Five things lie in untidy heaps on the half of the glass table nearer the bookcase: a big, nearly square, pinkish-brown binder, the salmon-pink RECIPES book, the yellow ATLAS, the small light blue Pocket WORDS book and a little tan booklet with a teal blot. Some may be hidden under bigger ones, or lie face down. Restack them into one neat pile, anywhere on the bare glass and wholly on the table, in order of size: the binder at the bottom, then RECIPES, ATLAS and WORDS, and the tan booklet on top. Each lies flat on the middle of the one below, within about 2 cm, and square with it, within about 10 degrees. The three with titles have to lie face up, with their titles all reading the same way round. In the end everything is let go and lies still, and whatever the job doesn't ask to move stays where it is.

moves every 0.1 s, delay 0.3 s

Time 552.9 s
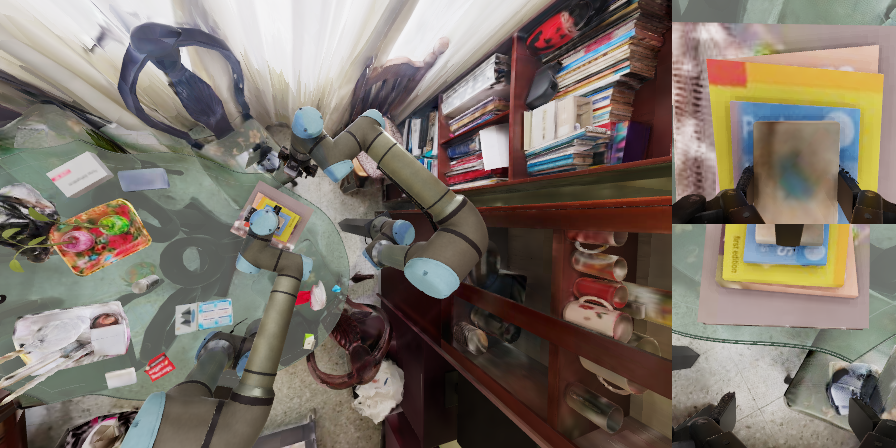C604 R506703294493599485411500545087 L481729244500600500548500588064

L500504500
L500504500
L500503500
L500502499
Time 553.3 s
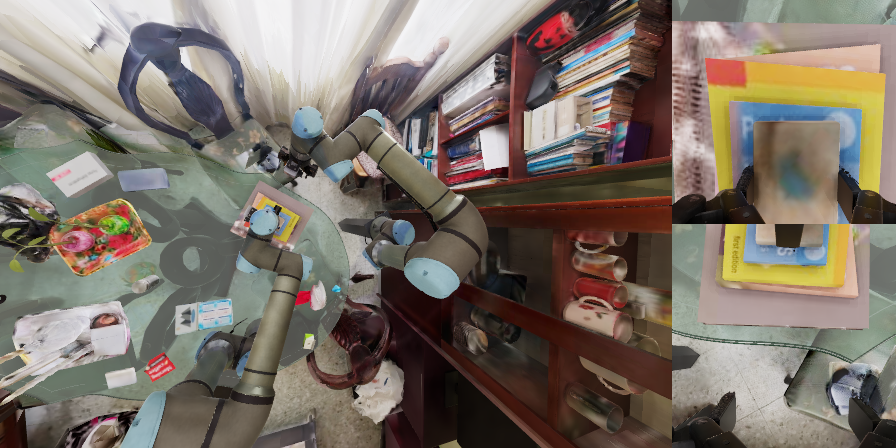C604 R506703294493599485411500545087 L481730244500600500548500588064

hold
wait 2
L500500500500500500523
L500500500500500500523
L500500500500500500523
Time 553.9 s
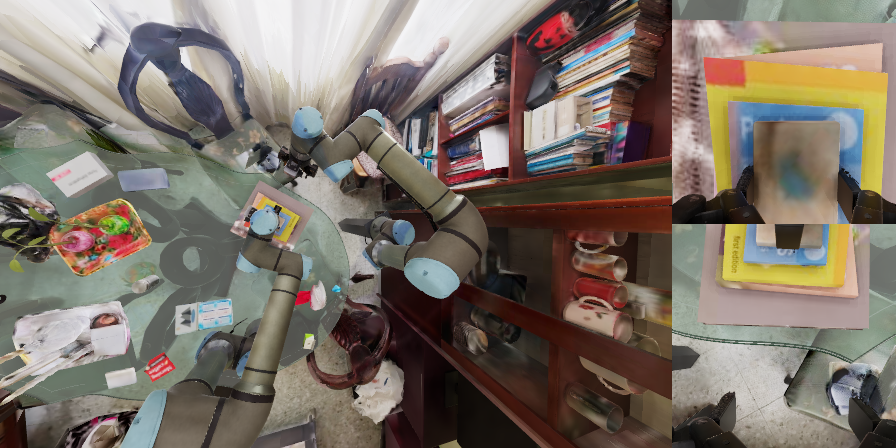C604 R506703294493599485411500545087 L481731244500600500548500588064

L500500500500500500516
hold
hold
hold
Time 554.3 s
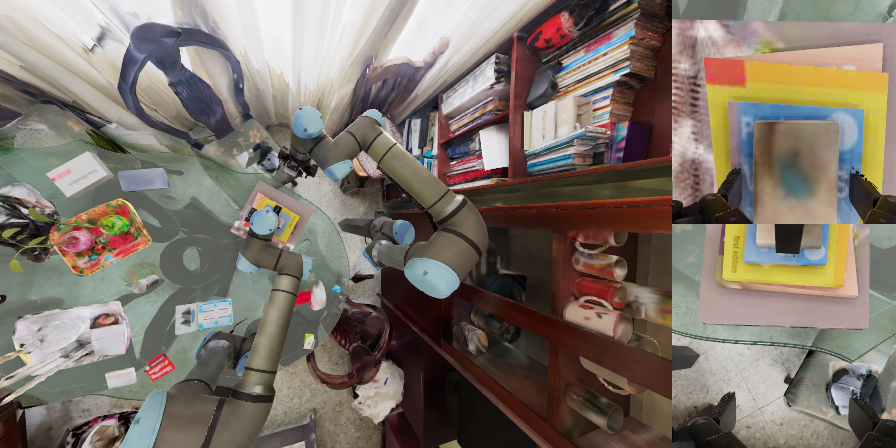C604 R506703294493599485411500545087 L481731244500600500548500588087

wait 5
L500493500
L500486500
L500472500
L500464500
L508452496
